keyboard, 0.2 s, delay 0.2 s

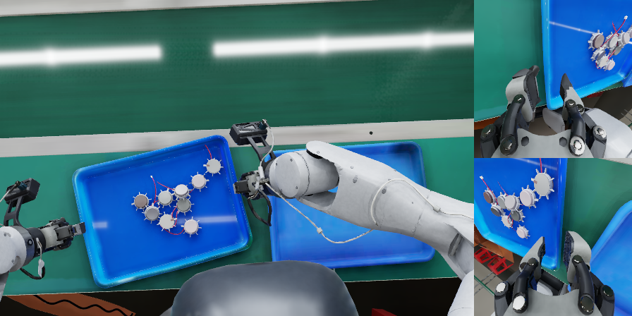R 12 1232 164, -47 88 1, 86 46 23, 27. L -333 1230 75, 40 88 25, 86 -46 23, 28. Camera 1294, 0 98 18, 100 0 0

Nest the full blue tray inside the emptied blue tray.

R> a3 f7 w1 L> d3 f8 x1
